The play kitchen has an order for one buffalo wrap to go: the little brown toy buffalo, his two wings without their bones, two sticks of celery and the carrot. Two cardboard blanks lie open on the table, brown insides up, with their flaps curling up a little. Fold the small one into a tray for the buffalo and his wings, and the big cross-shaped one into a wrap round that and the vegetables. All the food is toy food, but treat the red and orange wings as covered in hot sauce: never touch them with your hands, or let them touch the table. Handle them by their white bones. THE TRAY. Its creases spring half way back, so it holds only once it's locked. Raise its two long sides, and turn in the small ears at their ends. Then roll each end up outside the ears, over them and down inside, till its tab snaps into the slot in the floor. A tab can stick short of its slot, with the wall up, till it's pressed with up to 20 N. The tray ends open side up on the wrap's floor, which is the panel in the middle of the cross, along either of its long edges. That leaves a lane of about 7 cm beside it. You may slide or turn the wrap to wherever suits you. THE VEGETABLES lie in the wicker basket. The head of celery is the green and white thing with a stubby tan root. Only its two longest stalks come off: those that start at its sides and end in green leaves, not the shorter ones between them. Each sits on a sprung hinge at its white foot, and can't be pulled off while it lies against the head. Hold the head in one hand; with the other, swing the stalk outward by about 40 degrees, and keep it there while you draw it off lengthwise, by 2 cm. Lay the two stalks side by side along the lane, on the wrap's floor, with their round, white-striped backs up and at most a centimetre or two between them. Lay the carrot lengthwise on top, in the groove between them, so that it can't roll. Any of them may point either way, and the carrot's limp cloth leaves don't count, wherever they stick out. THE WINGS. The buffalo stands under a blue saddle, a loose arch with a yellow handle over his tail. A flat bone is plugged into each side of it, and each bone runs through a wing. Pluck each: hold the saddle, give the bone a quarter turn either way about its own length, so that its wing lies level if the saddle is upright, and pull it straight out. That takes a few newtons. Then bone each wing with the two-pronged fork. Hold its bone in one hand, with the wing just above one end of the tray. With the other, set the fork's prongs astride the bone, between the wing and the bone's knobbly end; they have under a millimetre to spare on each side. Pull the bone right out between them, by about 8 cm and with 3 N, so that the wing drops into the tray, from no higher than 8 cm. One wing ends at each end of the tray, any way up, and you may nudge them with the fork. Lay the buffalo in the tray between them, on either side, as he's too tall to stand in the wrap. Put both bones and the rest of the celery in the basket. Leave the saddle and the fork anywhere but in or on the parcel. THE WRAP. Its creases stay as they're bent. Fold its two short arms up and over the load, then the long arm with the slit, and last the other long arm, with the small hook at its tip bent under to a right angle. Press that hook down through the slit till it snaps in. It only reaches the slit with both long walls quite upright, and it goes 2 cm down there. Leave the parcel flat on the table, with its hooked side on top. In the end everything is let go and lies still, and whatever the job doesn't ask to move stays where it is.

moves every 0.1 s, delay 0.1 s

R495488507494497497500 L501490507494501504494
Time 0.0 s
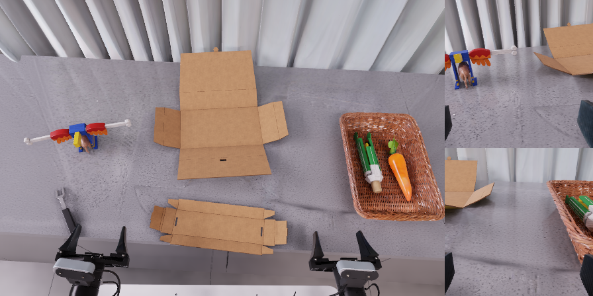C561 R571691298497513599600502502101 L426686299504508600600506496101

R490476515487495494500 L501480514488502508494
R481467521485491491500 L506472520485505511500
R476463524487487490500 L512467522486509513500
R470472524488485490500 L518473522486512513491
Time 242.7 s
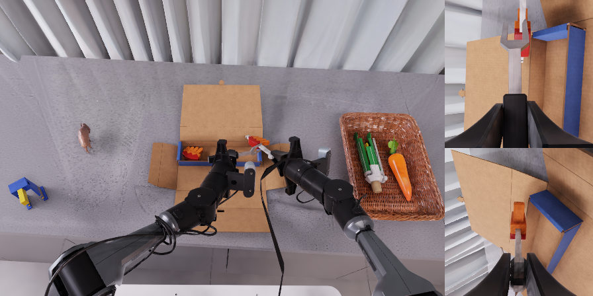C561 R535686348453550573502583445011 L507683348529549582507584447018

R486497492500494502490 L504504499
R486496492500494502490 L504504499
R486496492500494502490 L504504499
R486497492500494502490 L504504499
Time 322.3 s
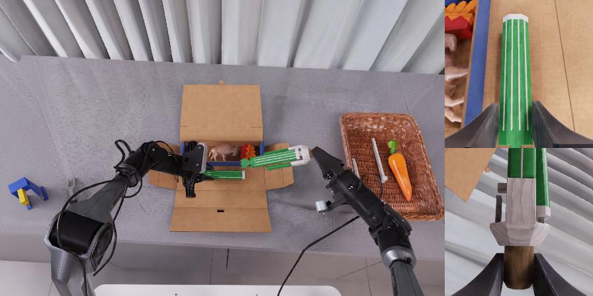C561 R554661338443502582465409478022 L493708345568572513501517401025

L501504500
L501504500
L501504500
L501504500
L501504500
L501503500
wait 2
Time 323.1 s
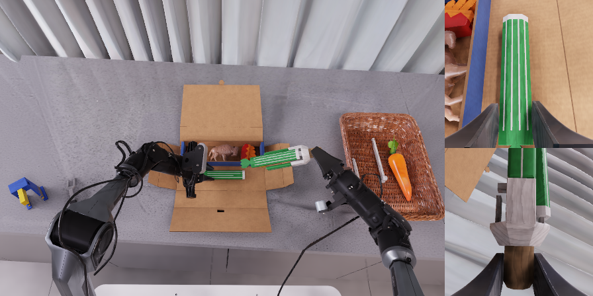C561 R554661338443502582465409478022 L493709345568572513502517401025

hold
hold
L500500499499501500514
L500500499499501500507
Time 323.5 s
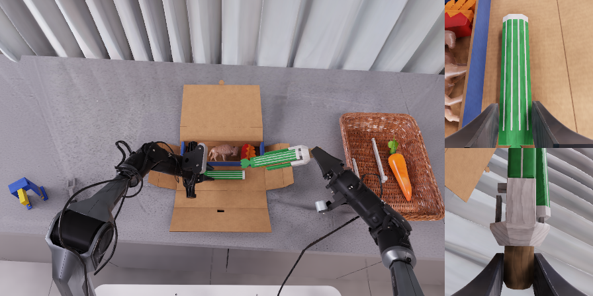C561 R554661338443502582465409478022 L493709345568572513502517401027

hold
hold
L500498499
L500498499
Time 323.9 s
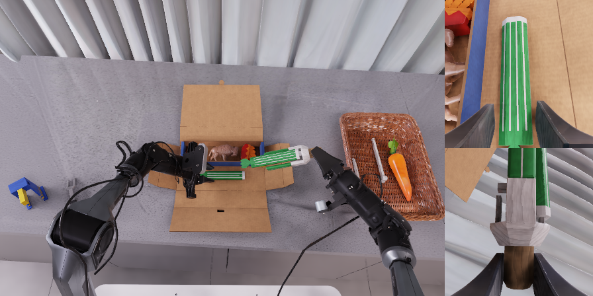C561 R554661338443502582465409478022 L493710345568572513501516401032

L500498500
L500498501
hold
L499487501501499501500
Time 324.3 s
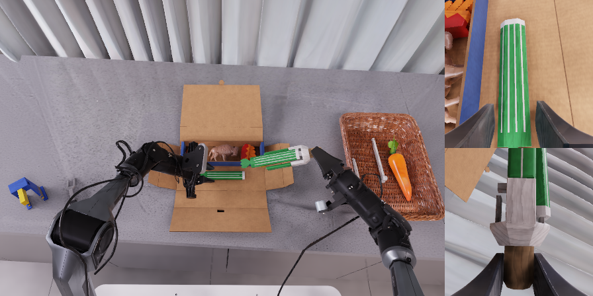C561 R554661338443502582465409478022 L493709344568572512501516401032

L499474502
L503463497502498497506
L508456491503498493506
L510456488503498491500
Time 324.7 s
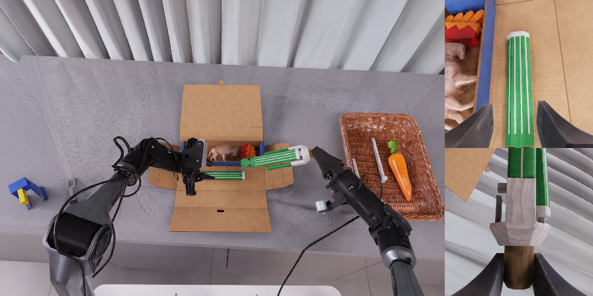C561 R554661338443502582465409478022 L493702344569571513502516401036

L513457486502498489506
R501500500 L514458484501498488506
L514460484501498488500
R494500500 L514459485501498488506
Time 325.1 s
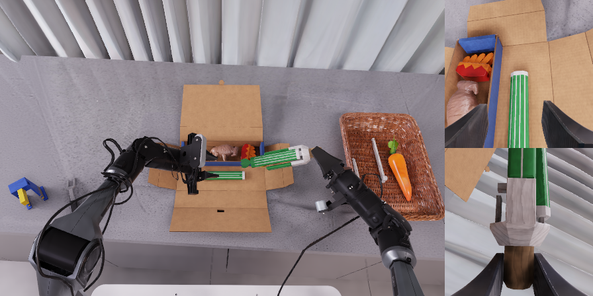C561 R554661338444502583465409478022 L497688341576563517506519402042

R487501499 L513458485501498488506
R484501499 L513461486501498488500
R487503499 L509473490501498491500
R489503498 L508478492500499492507
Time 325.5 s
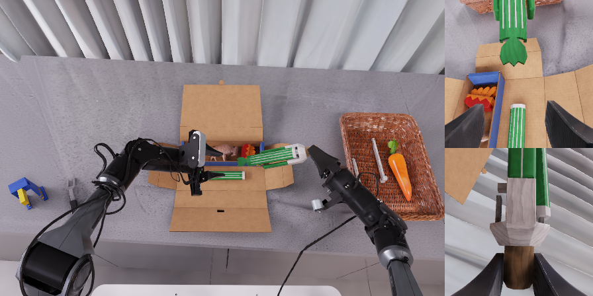C561 R552661339443501582466409478022 L500676337582554519509521403048

R489503497 L507480494500499493507
R489503496 L507480494500499493500
R490503496 L507481495500499494500
R492503496 L506483496500499494500
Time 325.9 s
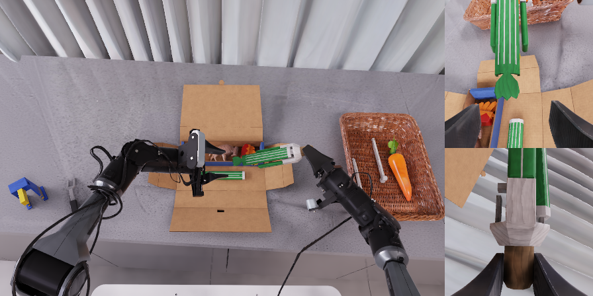C561 R549661339444501583466409478022 L502670334585549519510521403054

R493503496 L506485497500499495500
R493502496 L506485498500499495500
R493502496 L506485498500499495500
R492502496 L505485498501498495500
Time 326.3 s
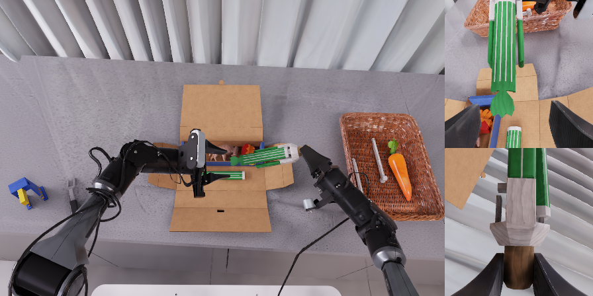C561 R548661339444501583466408479022 L503668333586547519510521403054

R493502495 L505485499501498495500
R494502495 L504488500500498495500
R496502495 L503492502500498496500
R496502496 L502494503500498497500
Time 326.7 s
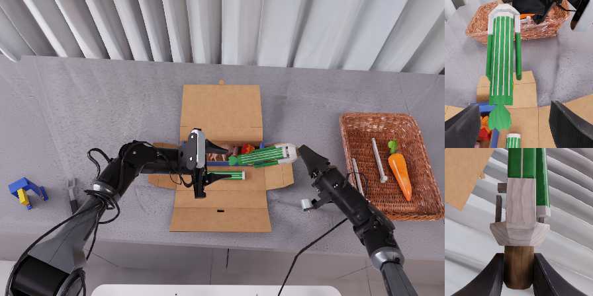C561 R547662339444502583466408479022 L504665332588545519510521403054

R496502496 L502495503500498497500
R496502496 L502495503500498498500
R496502495 L502495503
R496502495 L502495503500498497500
R496502496 L502495503500498498500
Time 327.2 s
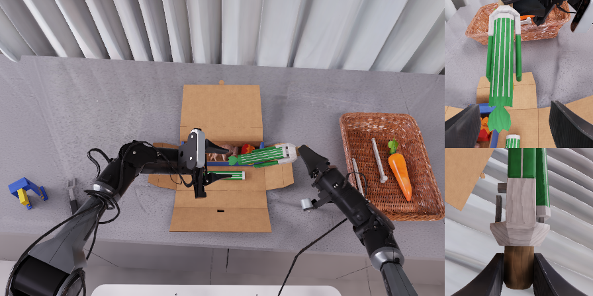C561 R547661340444501583466408479022 L504665332588544519511521403054

R496502496 L502495503
R496502495 L502495503
R496502495 L502495503
R496502496 L502495503
R496502496 L502495503
R496502496 L501496502
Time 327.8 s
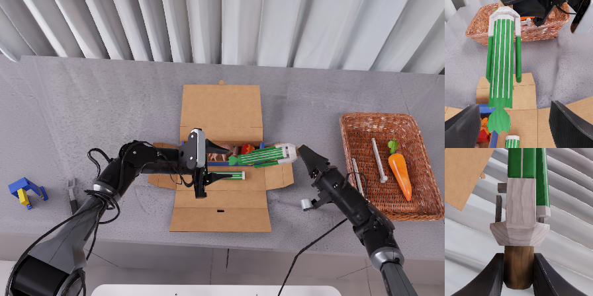C561 R547662339444502583466408479022 L504664332588544519511520403054

R496502496 L501497502
R496502495 L500498502
R497502496 L500498502
R498501497 L500498502
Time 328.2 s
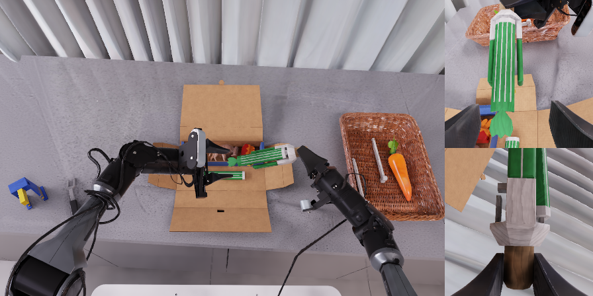C561 R546662339444502583465409478022 L504664332588544519511520403054

R498501498 L500498502
R498501498 L500498502
R499501498 L500498502
R499501498 L500498502
R499501498
R499501498
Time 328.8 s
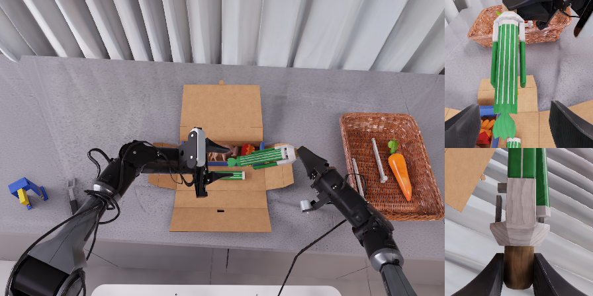C561 R546662339444502583465409478022 L505664332588543519512520403054

R499501498
R499501498 L507504503501501499500
L514508506
L513508506
L513511507501501500491
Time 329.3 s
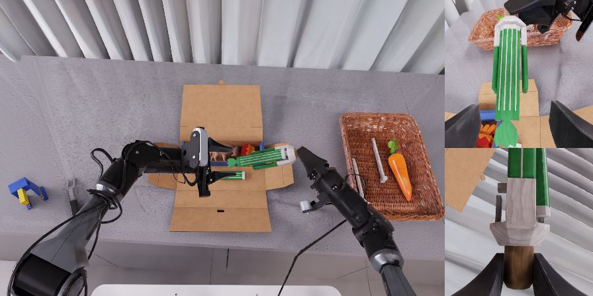C561 R546662339444502583465409478022 L507664333589542520512521403054

L513511507500501500491
L513510507501502500495
L509509505
L508508504
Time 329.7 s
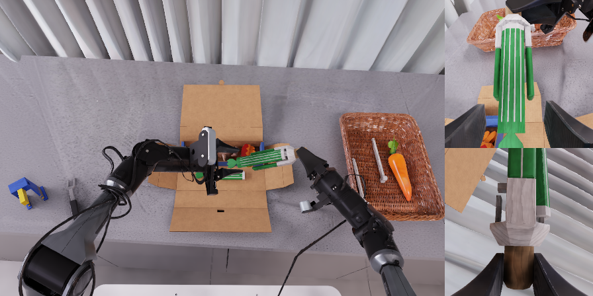C561 R546662338444502583464409478022 L511666335589541519511521403046

L508507503
L508507503
L508507503
L508507503
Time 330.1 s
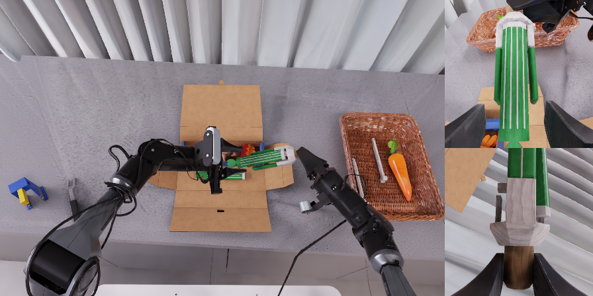C561 R546662338444502583464409478022 L513668336589541519511521403046

L507506503
L505504501
L502503500
L501502499
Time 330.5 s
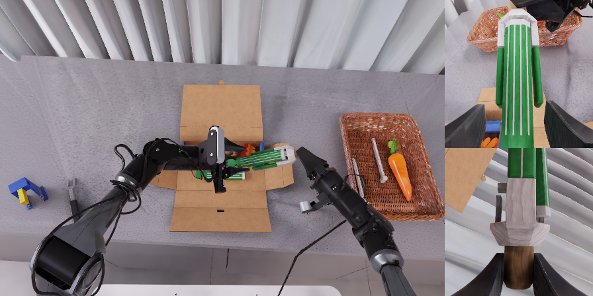C561 R546662338444502583464409478022 L515669337589541520512521403046

L501502499
L501502499
L501502499
L501502499
L501502499
L501502500
L500502500
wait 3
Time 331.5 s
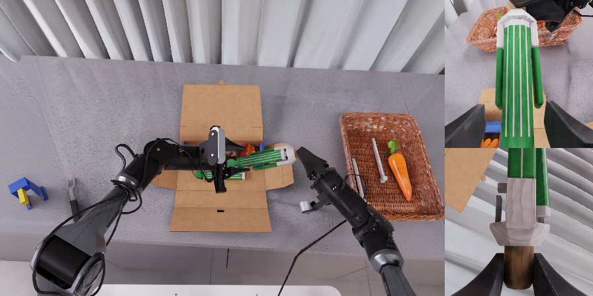C561 R546662338444502583464409478022 L515669337589541519511522403046

hold
L499506498500502500493
L498511496499503499493
L498510496499502499489
L498509496498502500492
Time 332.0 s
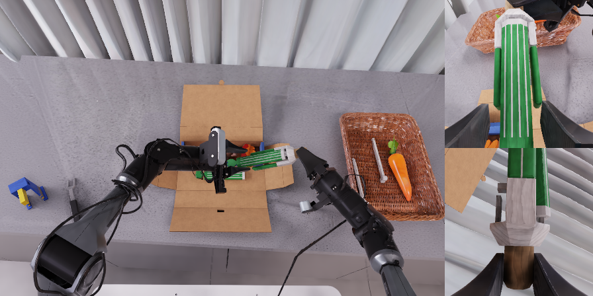C561 R546662338444502583464409478022 L516670337590540518510523403038

L498506497
L498504497
L498504497
L498504497
L498504497498500500494
L498504497498500500494
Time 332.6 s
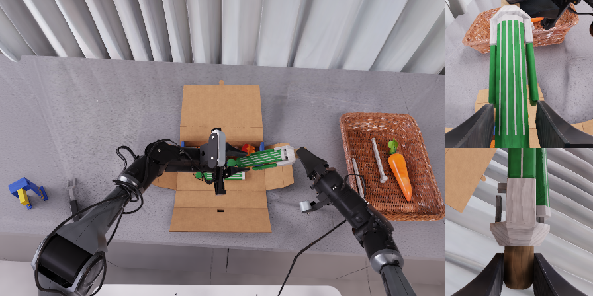C561 R546662338444502583464409478022 L516671336590540518509523403031

L498504497
L498503498
L498502498
L498502498
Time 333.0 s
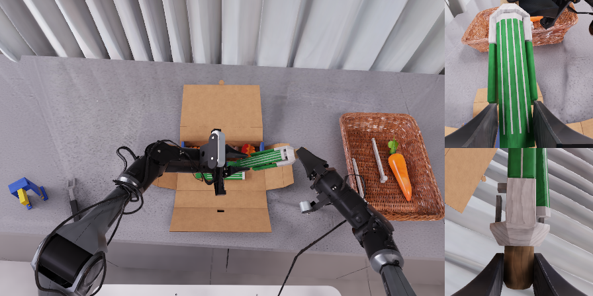C561 R546662338444502583464409478022 L516671336590540518509522403027

L498501498499501500493
L498501498499501500493
L498502498499501500495
L498502498499501500495
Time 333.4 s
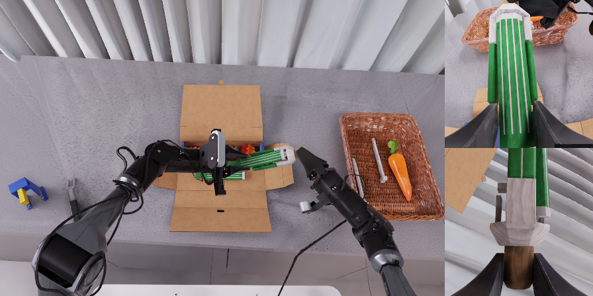C561 R546662338444502583464409478022 L516672336590540518509522403026

L498502498499501500495
L498501498499500500474
L498501498
L498502498
L499501498
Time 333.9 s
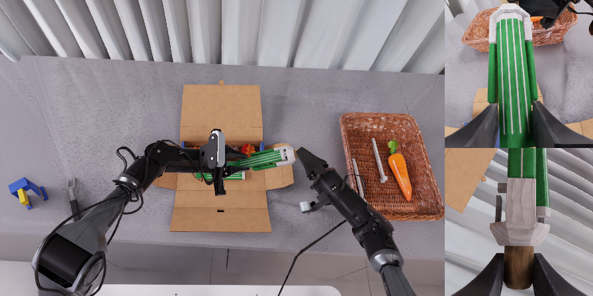C561 R546662338444502583464409478022 L516672336590540517509522403026

L499501498
R501498501501501495490 L497500499499500503490
R501497501501503490490 L496498499499499505490
R502496501502504486490 L496496500499498507490
R501494501502504484490 L496493500500497508490
R502494501503505482490 L496492501500497508490
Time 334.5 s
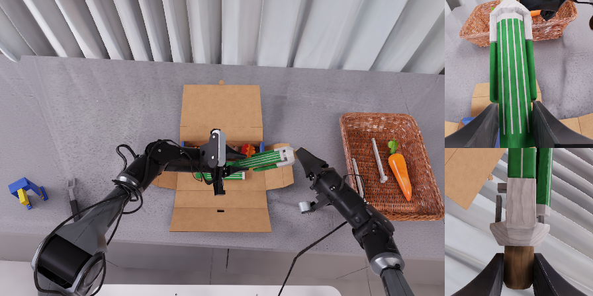C561 R545662338446507584456413479022 L515672336588544517509521403026

R503495502503505481490 L495493502500496508490
R504496502503505480490 L495493503500496508490
R505496503503506480490 L496492503501496508490
R506495503503507480490 L496491503501495507490
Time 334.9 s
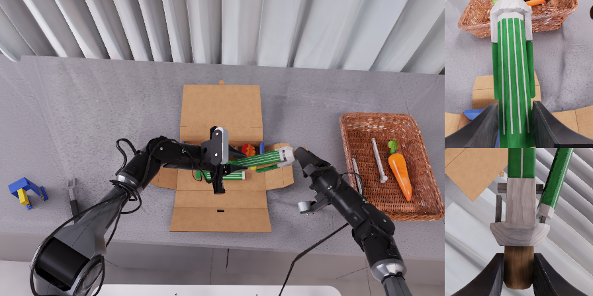C561 R545661338451515586440423479022 L514670336584552518508520402026

R507495503503507480490 L496491504502495507490
R509494504503508480490 L496491504502495507490
R511494505504509479490 L496490505502495507490
R516495507503509484490 L495491506503496506490
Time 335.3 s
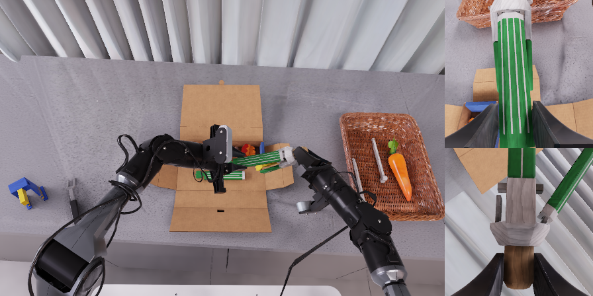C561 R545660337457522588426435480022 L513668335579558519509520402026

R521497509502510488490 L493493508503496504490
R524500510502511492490 L493495509504496502490
R526501511502512492490 L493495509504496501490
R529502512501513492490 L494493509505496501490
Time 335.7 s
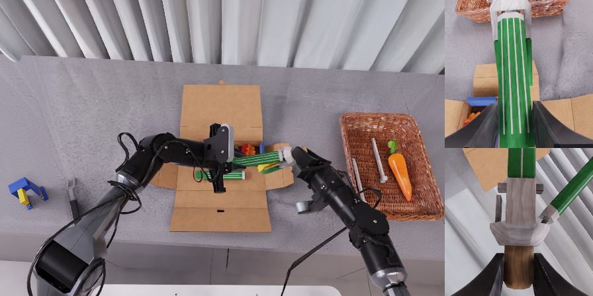C561 R544659337459524588422440480022 L513667335577561519508520402026

R531505512500513492490 L493491509505496501490
R532505512500514492490 L493490509505496500490
R534505513501514491490 L493488509506496500490
R537506514501515491490 L492487510506496500490
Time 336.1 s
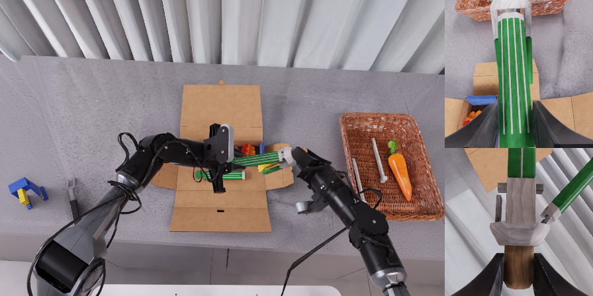C561 R545660337460525588422440482022 L512668335576562519508520402026

R536507514501515491490 L492486509506496499490
R535506513501514491490 L493486509506496499490
R532507512500513491490 L494485508506496499490
R529508511500512492490 L496485506506497499490
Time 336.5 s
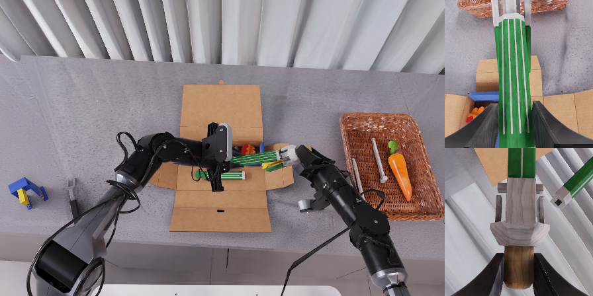C561 R548659338465525590420441485022 L511667336576562521509521403026

R521507508499509493490 L497488507505497499490
R518507507499507494490 L497491508505497499490
R517506507499507494490 L497491509505497499490
R516505507500507494490 L497491509505497499490
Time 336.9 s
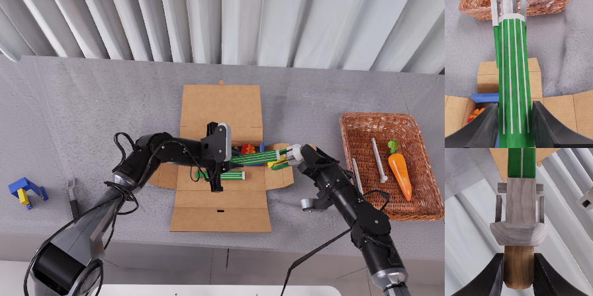C561 R550660339468526591419443488022 L511666335576562521509522403026

R516505507500507494490 L497491509505496499490
R515505507500507494490 L497491509505496499490
R515505507500506495490 L498491508504496499490
R515505507500506495490 L498492509504496499490
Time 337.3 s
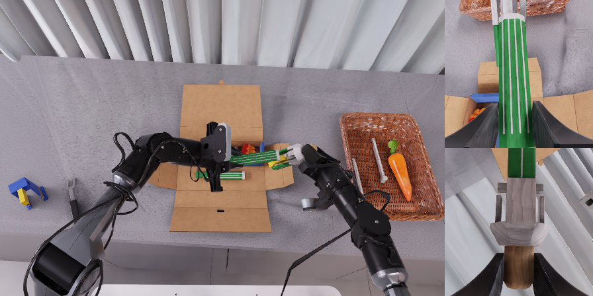C561 R551660339469525592419443488022 L511666335576562521509522403026

R514505506500506494490 L498492509504496499490
R515506506499506494490 L497492509505497499490
R514507506499506494490 L497492509505497499490
R514506506499506495490 L498492509505497499490
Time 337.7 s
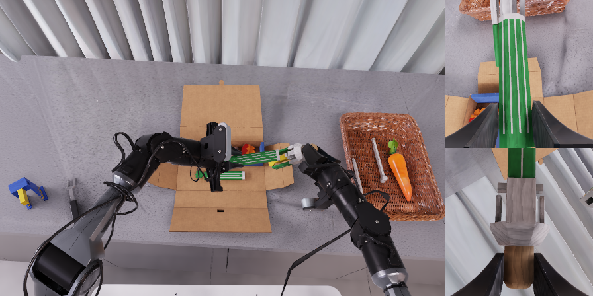C561 R551660339469525592419443488022 L511666335576562521509522403026

R514505506500506495490 L498492508504496499490
R514505506500506494490 L498492508504496499490
R514506506500506494490 L498492508504496499490
R514506506499506494490 L498492509504496499490
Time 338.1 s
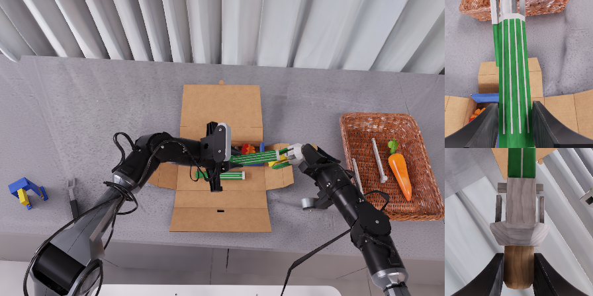C561 R551660339469525592419443488022 L511666335576562521508523403025

R514506506499506494490 L498492509504496499490
R515506506499506495490 L498492508504496499490
R515505507500506494490 L498492508504496499490
R514504506500506494490 L498492508504496499490
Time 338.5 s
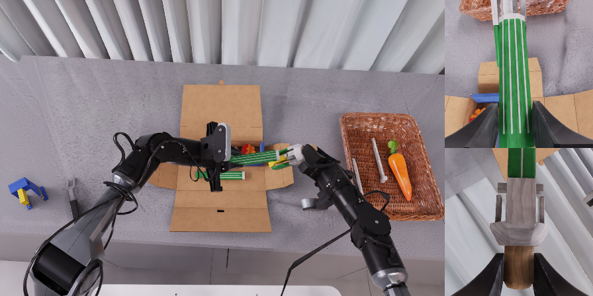C561 R551660339469526592419443488022 L511666335576562521509523403025

R514504506500506494490 L498492508504496499490
R514505506500506495490 L498492508504496499490
R514505506500506494490 L498493508504497499490
R514505506500506494490 L498495507503498499490
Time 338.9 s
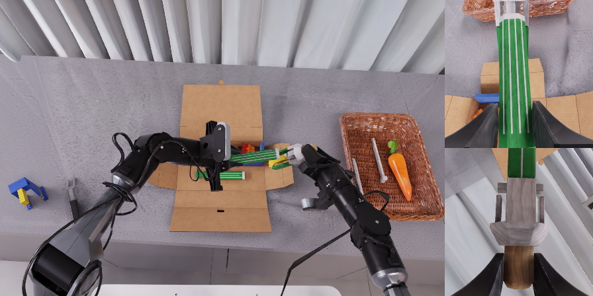C561 R551660339469525592419443488022 L511665336576561523510524403025

R514505506499506494490 L499497505
R514505506499506494490 L499497504
R515505506499506495490 L499497504
R515503507500506495490 L499497503
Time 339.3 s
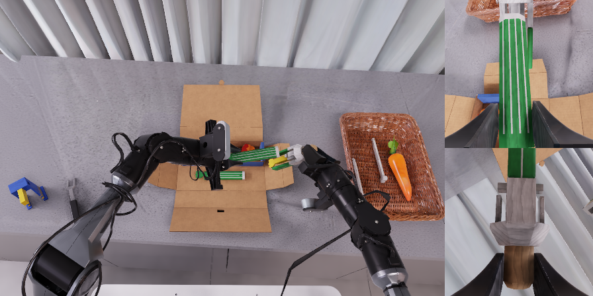C561 R551660339469526591419443489022 L510665336576561524511524404025

R514503507500506495490 L499497503
R514503507500506494490 L499497504
R514503507497508505490 L489508505501498502490
R514503507494511515490 L479519506500497503490
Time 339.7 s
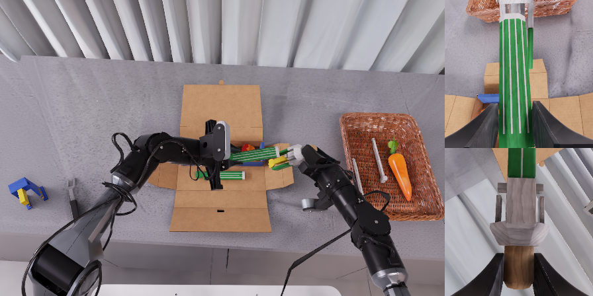C561 R551661339469526591419442489022 L510665336576561524511524404025

R514503507492512520490 L473526506500497504490
R519506506493514517490 L471532506499497504490
R523509505495515513490 L472533505498497504490
R526511504496515508490 L474532505498497503490
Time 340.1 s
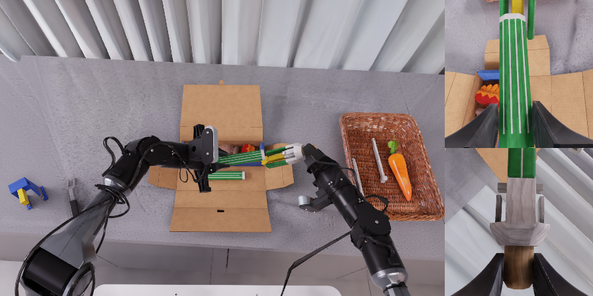C561 R551660339469526592434425499022 L502673338572564526513524404025

R529511503496516506490 L479535502498499503490
R529509502495516505490 L484540498497501504490
R527509501496515505490 L488540496496502504490
R527509501496516506490 L493543494495504504490
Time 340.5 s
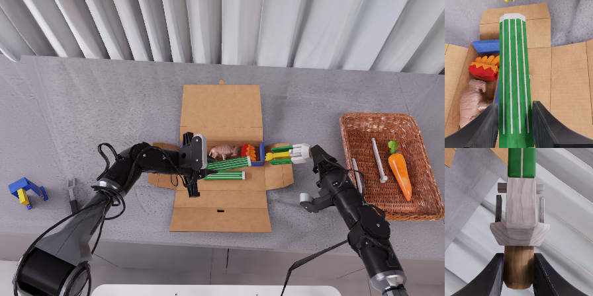C561 R557663340479527594445417511022 L495683338569568526514523404025

R527509500496516505490 L496547492494505504490
R527509500496515504490 L499549491493506504490
R528510499495516505490 L499536493494505503490
R529510499495517507490 L500521494495503502490
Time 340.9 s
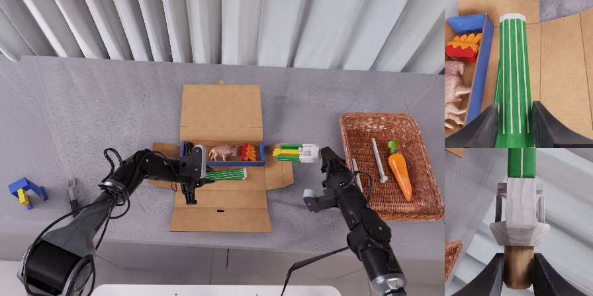C561 R563665339489529595457412522022 L493695336567571521509520402025

R531511499495519509490 L500512495496502501490
R532511498496520510490 L500509495496502500490
R531510498497520509490 L500509495496502501490
R531509498497519508490 L500509495497502501490
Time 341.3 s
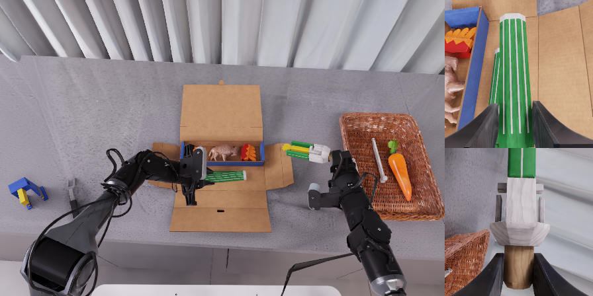C561 R570668339502533594478408533022 L493696336567572520508520402025

R531507498497519507490 L500509495496502500490
R531508498495519507490 L500509495496502500490
R532509498494519508490 L500509494496502501490
R531508499494519508490 L500509494496502501490
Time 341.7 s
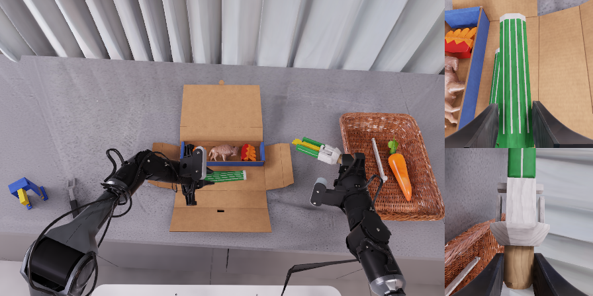C561 R576670337513538592501407538022 L493696336567571520508520402025

R530507500493518508490 L501509494496502501490
R531506500493518508490 L501510494496502501490
R531506500492517508490 L500509494496502500490
R530506500492517508490 L500509495496502501490
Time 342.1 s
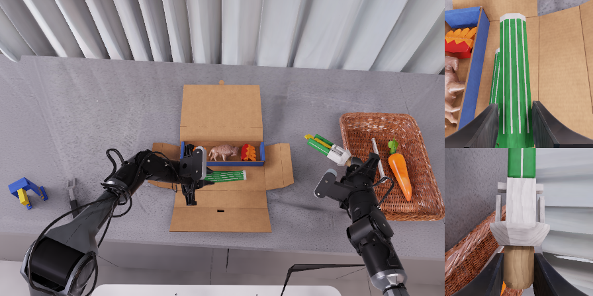C561 R583673337522546586525412541022 L493696336567571520508520402025

R529506500492516508490 L500510494496502501490
R528506500492516508490 L500509494496502501490
R527507500492515509490 L501509494496502501490
R527507499492515509490 L501510494496502501490
